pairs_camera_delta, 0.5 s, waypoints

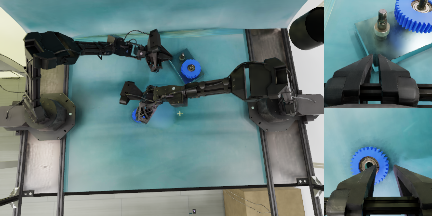R -86 3 870, -38 22 90, 27 -90 34, 26. L 36 -231 913, 86 2 51, 10 97 -21, 6. Camera 884, 0 -21 -98

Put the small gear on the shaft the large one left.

R: position x=-1 y=+0 z=+3 rotation rx=-0.5 ry=-0.3 rz=+0.4 grip=-1 | L: position x=-2 y=+7 z=+9 rotation rx=-0.7 ry=-1.4 rz=+0.5 grip=-1
